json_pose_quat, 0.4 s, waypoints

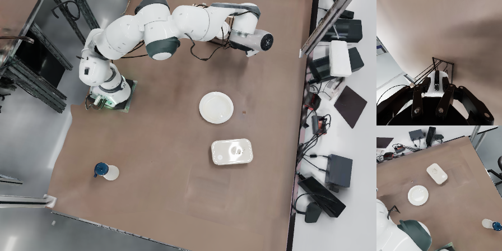R 538 446 127, -41 60 -69, -18 -79 -58, 34. Camera 521 -478 1229, -7 30 -95, 97 24 0
{"arm": {"position": [0.538, 0.446, 0.127], "rotation": [0.320, -0.919, 0.018, 0.229], "gripper": 0.034}}

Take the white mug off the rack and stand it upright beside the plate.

{"arm": {"position": [0.533, 0.452, 0.116], "rotation": [0.315, -0.922, 0.027, 0.225], "gripper": 0.033}}
